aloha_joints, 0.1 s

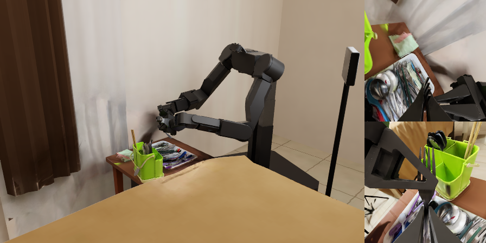R joints -35 15 39 -69 -50 28 37, 529 13 181, 38 82 -44, 81 -52 -28, 7. L joints 30 -8 -18 77 62 5 -58, 557 40 202, 47 -74 -48, -28 -65 71, 2. Camera 1048 1676 868, -33 -88 -34, -94 35 0
[0.517, -0.142, -0.308, 1.349, 1.075, 0.081, -1.013, 0.02, -0.618, 0.253, 0.673, -1.206, -0.875, 0.481, 0.648, 0.07]

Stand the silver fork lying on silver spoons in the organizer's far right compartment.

[0.525, -0.145, -0.307, 1.342, 1.081, 0.069, -1.018, 0.00, -0.617, 0.251, 0.674, -1.209, -0.875, 0.481, 0.647, 0.00]
